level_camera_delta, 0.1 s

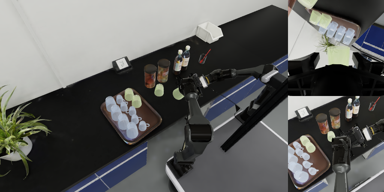R 272 800 689, -91 34 -24, 38 42 -82, 84. L 241 762 646, 13 84 52, -44 -42 79, 58. Camera 1002, 0 78 62, 100 0 0

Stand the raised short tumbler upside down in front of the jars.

R500500500500500500501 L499495506503499500459
